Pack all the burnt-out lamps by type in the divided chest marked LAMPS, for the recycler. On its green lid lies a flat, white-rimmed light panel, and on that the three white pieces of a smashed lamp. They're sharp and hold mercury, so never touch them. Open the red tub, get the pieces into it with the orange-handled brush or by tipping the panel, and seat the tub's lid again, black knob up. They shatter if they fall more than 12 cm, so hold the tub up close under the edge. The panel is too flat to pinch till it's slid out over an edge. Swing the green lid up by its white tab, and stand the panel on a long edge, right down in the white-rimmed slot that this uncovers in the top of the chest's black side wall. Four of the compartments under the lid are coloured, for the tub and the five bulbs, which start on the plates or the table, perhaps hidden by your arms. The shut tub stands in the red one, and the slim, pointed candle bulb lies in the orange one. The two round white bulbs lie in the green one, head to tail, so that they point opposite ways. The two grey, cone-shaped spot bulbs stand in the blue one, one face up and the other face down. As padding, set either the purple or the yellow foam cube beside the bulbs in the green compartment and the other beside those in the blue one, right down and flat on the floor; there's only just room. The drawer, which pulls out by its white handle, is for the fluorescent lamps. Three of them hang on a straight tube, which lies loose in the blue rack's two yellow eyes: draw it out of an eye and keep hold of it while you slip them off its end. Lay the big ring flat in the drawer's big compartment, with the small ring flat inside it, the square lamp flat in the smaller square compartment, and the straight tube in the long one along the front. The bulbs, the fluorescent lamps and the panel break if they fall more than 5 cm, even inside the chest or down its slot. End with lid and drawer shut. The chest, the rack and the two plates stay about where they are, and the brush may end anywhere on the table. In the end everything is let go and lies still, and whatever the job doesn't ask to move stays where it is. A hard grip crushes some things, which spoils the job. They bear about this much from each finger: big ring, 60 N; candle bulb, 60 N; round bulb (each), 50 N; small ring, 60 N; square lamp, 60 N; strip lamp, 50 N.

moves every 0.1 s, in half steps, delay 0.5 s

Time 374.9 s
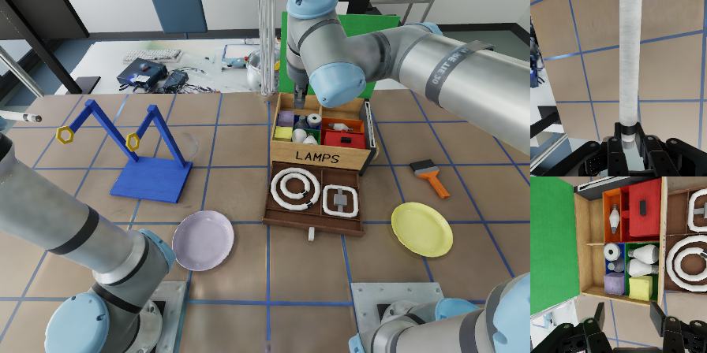C557 R523607392506591542486542410060 L285601374488592536486534407019

R599412656
R598424636
R594436616
R588448596
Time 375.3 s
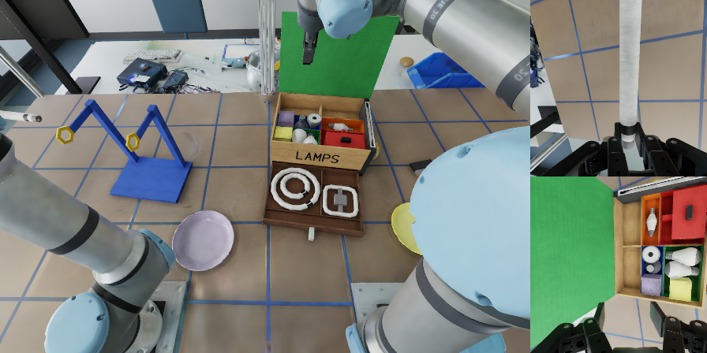C557 R530592418506591542486542410060 L285601374488592536486534407019

R577460577
R563470559
R547480541
R530488525
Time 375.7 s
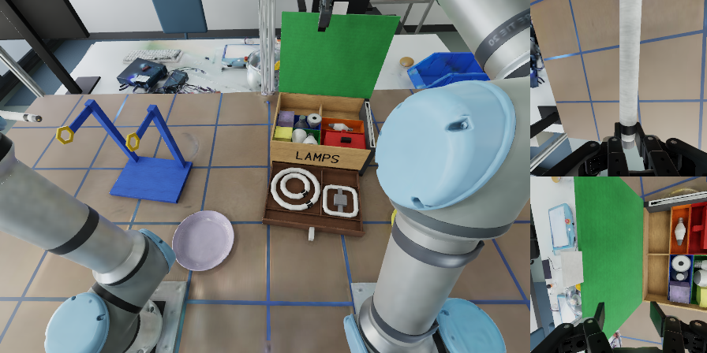C557 R542580438506591542486542410060 L285601374488592536486534407019

R516496514
R508500508
R504502504
hold
